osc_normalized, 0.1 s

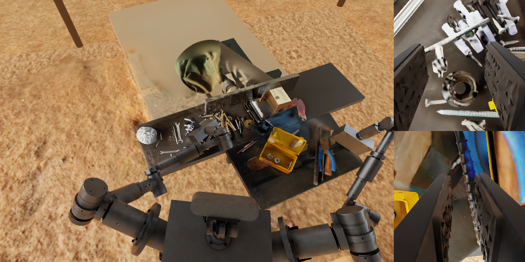R 485 -556 142, 11 24 -96, -39 -88 -27, 13. L 576 150 43, 43 50 -75, 76 -65 0, 37. Camera -171 41 1240, 53 6 -85, 11 -99 0

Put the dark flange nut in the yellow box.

[0.000, 0.000, 0.000, 0.000, 0.000, 0.000, 0.69, -0.009, -0.011, -0.016, -0.007, 0.004, 0.000, 0.05]
